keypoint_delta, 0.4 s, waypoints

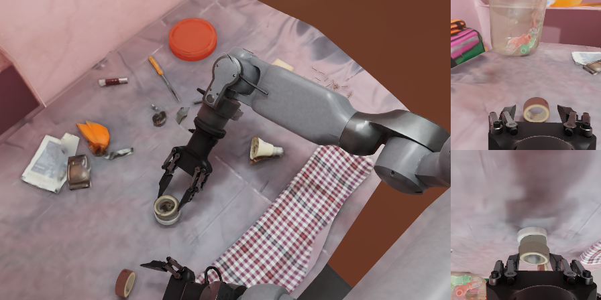R -118 921 342, -48 59 -65, 80 -2 -60, 51. L -167 900 166, -84 48 25, 29 0 96, 71. Camera 968, 0 89 45, 100 0 0

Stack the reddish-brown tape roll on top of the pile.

R520462512475497523511517501 L488519504501502504499503495
